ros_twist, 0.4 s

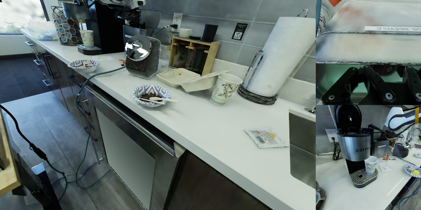R 876 90 159, 41 -2 -91, 3 100 -1, 50. Camera 207 -673 282, 64 52 -56, 67 -73 10

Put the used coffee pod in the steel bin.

twist: {linear: {x: 0.003, y: 0.000, z: 0.001}, angular: {x: -0.01, y: -0.01, z: 0.00}}
gripper: {position: 0.064}
